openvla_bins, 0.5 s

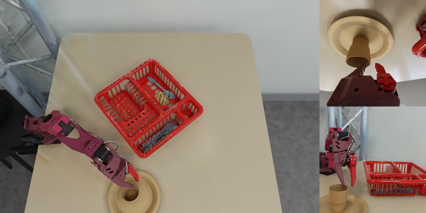R -75 223 819, 46 66 60, 57 -73 37, 18. Camera 912, -1 -44 -90

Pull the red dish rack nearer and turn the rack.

117 81 126 152 123 138 42
